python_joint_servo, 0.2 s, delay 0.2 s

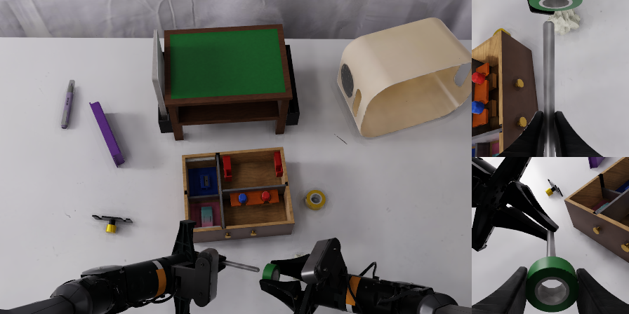R joints 13 93 -16 -61 -57 43, 203 -52 110, 28 88 -39, 82 -43 -38, 37. L joints -35 89 -24 53 -30 13, 232 45 83, 37 -69 -63, -84 4 -54, 7. Camera -9 8 972, 45 1 -89, 2 -100 0
right.servo_j([0.221, 1.616, -0.281, -1.065, -0.991, 0.747])
right.gripper.move(0.037)
left.servo_j([-0.613, 1.555, -0.422, 0.925, -0.518, 0.223])
left.gripper.move(0.007)

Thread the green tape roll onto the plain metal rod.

right.servo_j([0.210, 1.614, -0.297, -1.077, -0.999, 0.748])
right.gripper.move(0.000)
left.gripper.move(0.000)
